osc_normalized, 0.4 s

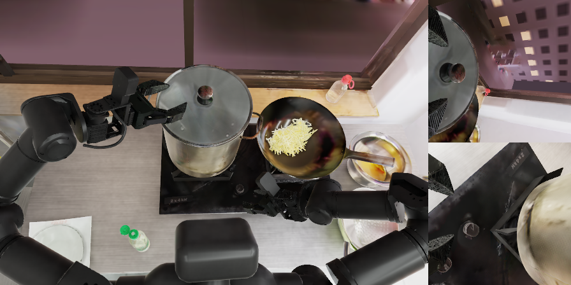R 342 -182 232, 38 39 -84, 71 -70 0, 58. L 505 73 652, 60 -71 -38, -76 -65 1, 74. Camera 0 37 1347, 46 -7 -89, -3 -100 7

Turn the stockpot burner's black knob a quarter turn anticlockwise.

[0.008, -0.001, -0.012, 0.002, 0.000, -0.002, -0.26, 0.000, 0.000, 0.000, 0.000, 0.000, 0.000, -0.58]
